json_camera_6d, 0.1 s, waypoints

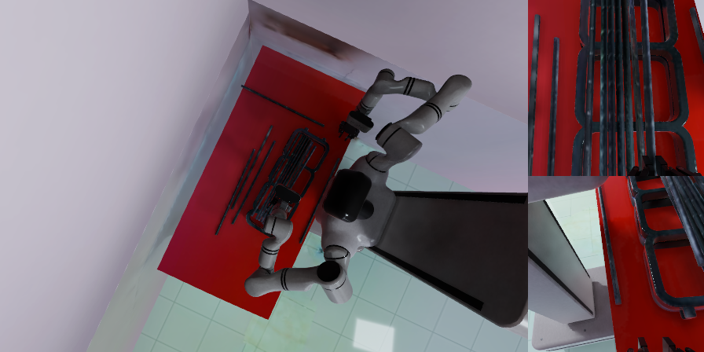R 353 -176 1248, -19 48 86, -83 -54 12, 24. L 79 108 1217, 13 -16 98, 87 50 -3, 10. Camera 1326, 0 -4 -100
{"right": {"position": [0.353, -0.176, 1.248], "rotation": [-0.520, 0.693, -0.499, -0.833, -0.541, 0.118], "gripper": 0.024}, "left": {"position": [0.079, 0.108, 1.217], "rotation": [0.484, -0.852, -0.202, 0.866, 0.499, -0.033], "gripper": 0.010}}

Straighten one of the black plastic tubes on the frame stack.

{"right": {"position": [0.359, -0.165, 1.254], "rotation": [-0.478, 0.706, -0.523, -0.855, -0.512, 0.090], "gripper": 0.025}, "left": {"position": [0.086, 0.107, 1.221], "rotation": [0.476, -0.855, -0.206, 0.869, 0.494, -0.040], "gripper": 0.000}}
